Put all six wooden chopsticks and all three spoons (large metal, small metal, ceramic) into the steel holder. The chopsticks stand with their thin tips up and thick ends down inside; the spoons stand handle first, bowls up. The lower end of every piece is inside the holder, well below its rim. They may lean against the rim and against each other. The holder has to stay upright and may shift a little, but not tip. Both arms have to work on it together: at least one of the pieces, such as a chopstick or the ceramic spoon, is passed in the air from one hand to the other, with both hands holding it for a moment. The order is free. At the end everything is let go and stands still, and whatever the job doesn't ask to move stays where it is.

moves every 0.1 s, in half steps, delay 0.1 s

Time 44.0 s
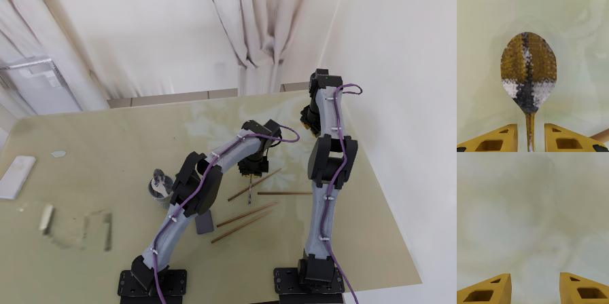C559 R569711397510599506554499416027 L511728361497600497600503492013

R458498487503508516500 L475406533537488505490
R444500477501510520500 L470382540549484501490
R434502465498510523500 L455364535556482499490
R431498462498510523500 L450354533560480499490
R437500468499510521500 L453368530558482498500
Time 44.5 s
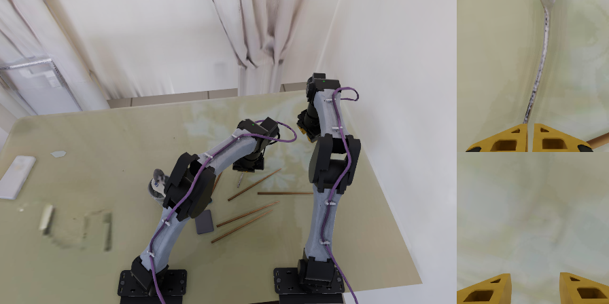C559 R564710391506600504550500413027 L505720363490599512599511497000

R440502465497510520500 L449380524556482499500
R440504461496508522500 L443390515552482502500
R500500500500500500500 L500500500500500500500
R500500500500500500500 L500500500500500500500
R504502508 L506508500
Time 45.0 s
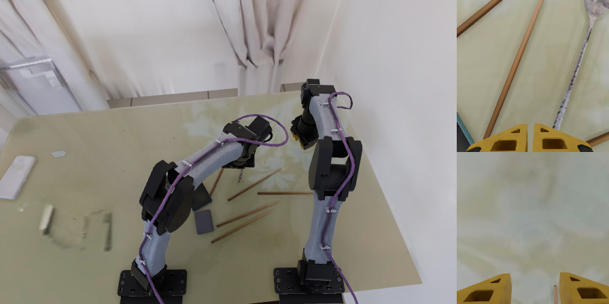C559 R558709384501600503547502412027 L497709364485595529599514504000

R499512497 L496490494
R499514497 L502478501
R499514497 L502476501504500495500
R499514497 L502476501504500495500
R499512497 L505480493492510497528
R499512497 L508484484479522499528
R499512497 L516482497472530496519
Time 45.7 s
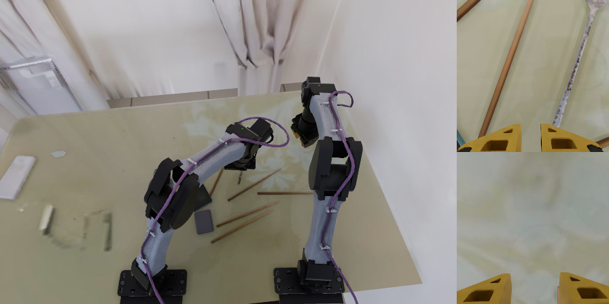C559 R558708385501600504547503412027 L497712363485596526599515501017

R499512497 L527484512469532493500
R499512497 L526496533471528492500
R499512497 L520504537473522492500
R499512497 L514504531479518494500
R499512497 L513502524481518493500
